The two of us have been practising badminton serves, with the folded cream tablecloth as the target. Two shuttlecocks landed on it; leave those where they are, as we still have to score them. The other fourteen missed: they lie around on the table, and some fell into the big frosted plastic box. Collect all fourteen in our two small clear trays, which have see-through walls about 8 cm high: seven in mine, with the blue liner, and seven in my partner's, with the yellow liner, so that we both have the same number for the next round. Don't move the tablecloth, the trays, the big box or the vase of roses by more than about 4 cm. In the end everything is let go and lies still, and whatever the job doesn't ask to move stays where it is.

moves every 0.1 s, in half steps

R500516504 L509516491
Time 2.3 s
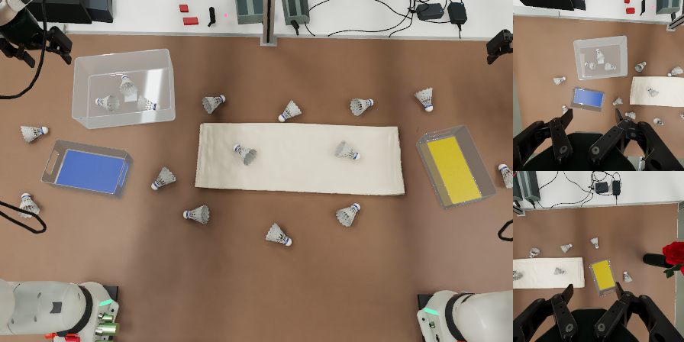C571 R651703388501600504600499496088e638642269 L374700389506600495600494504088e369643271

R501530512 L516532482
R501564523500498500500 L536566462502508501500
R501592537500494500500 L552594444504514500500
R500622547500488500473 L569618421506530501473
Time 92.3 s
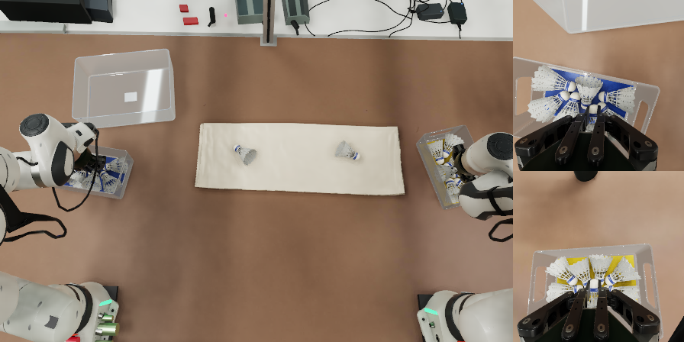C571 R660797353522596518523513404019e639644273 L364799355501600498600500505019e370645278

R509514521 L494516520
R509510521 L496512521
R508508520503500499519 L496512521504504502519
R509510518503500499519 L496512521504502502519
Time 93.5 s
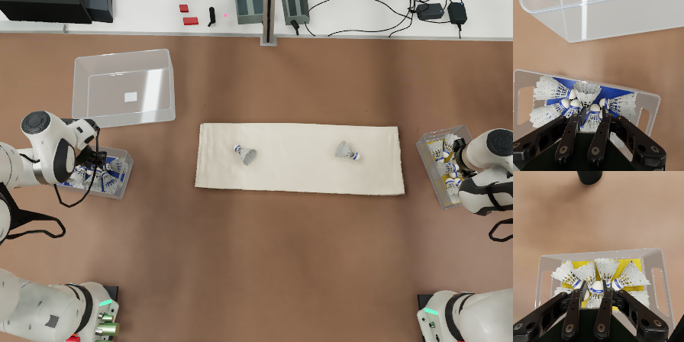C571 R662795358523595519523514404038e639644274 L363798360500600501600500501037e370646279

R494342486481498519500 L494336486
R486318479472498533500 L491312482
R477324475469494538540 L485318476498494499540
R468340474470492541540 L483336473497494501540
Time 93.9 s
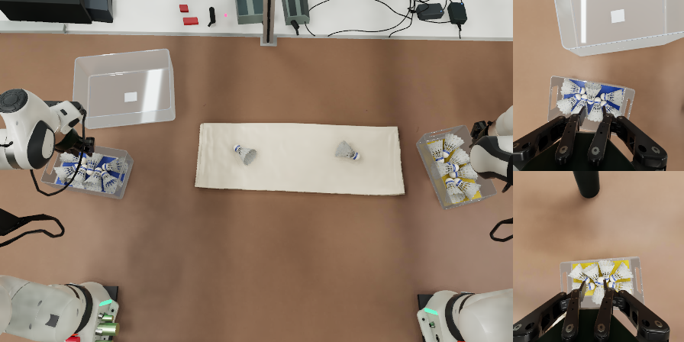C571 R664773359512599508519506402045e642639258 L362774362501600501600499501044e365641261

R466382475479492532540 L482376470497494501540
R469416477483492523539 L485412472498494504539
R469456477489494517530 L489452474495494504529
R469478477491494513521 L492478476495494504520
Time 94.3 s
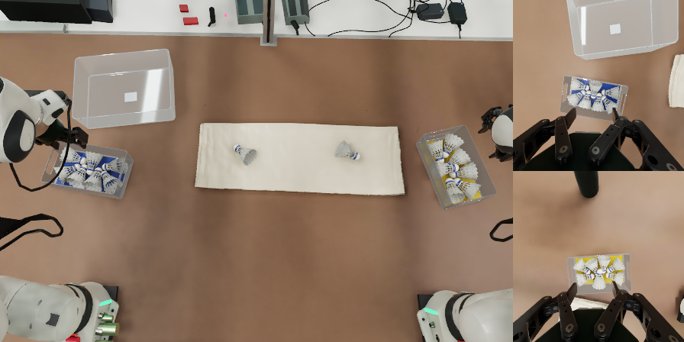C571 R664760359505600503520502402081e644639251 L361761361502600502600498501082e363640250

R469490477493494510512 L493490478495494504511
R471492478493494510500 L492494480495494506500
R470492480494494511500 L492494480495494506500
R472492481494494511500 L492494480495494506500
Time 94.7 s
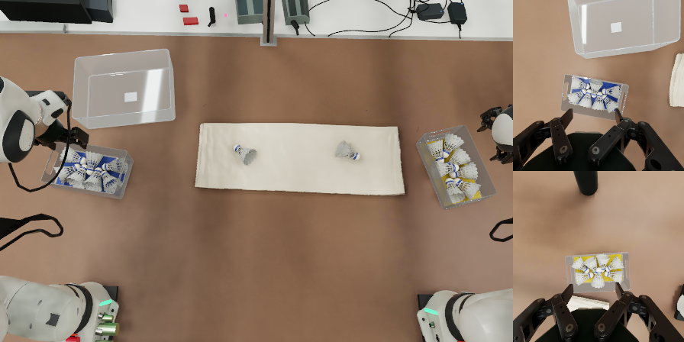C571 R663760358503600501521501402088e644638251 L361761360501600501600499502088e363640250

R476490485496496507500 L494492486498496504500
R483490489497498505500 L498492490
R490492493 L501494494
R497496496 L503498495
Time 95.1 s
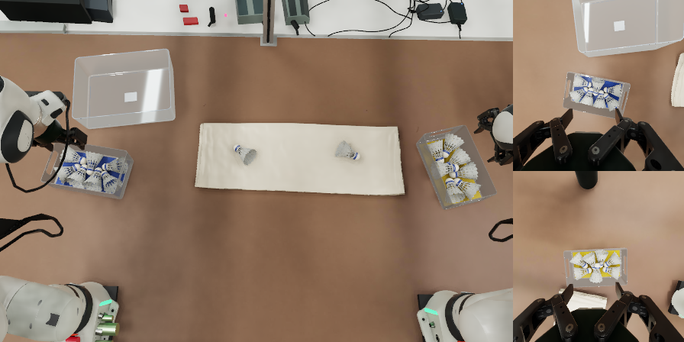C571 R660759356500600500522500402088e644638250 L360759359500600500600500503088e362640248

L503502495
L502504496
R503504499 L502506496
L504504497
